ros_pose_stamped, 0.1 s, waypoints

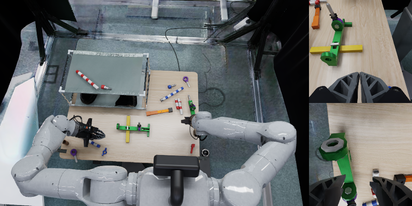R 401 -135 82, 39 8 -92, -9 99 4, 41. L 269 346 104, 0 -71 -71, -100 0 0, 0. Camera -23 53 1304, 38 2 -92, 5 -100 0
right_pose: {position: {x: 0.4010, y: -0.1349, z: 0.0819}, orientation: {x: -0.042, y: 0.979, z: 0.031, w: 0.199}}
right_gripper: {position: 0.0410}
left_pose: {position: {x: 0.2689, y: 0.3465, z: 0.1039}, orientation: {x: 0.653, y: -0.653, z: 0.271, w: 0.269}}
left_gripper: {position: 0.0000}

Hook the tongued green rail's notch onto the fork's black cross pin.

right_pose: {position: {x: 0.4141, y: -0.1490, z: 0.0765}, orientation: {x: -0.070, y: 0.975, z: 0.025, w: 0.208}}
right_gripper: {position: 0.0421}
left_pose: {position: {x: 0.2695, y: 0.3463, z: 0.1034}, orientation: {x: 0.653, y: -0.656, z: 0.270, w: 0.264}}
